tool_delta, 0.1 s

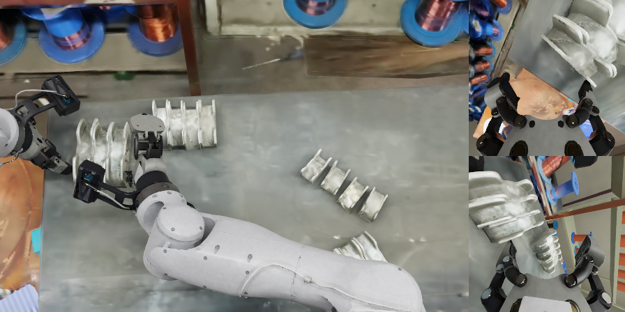R -179 991 377, -37 43 82, 29 -79 54, 121. L -344 1038 390, 21 94 26, 63 7 -77, 120. Camera 1081, 0 94 33, 100 0 0

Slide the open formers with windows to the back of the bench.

R506499501500500500500 L505504499500500500501
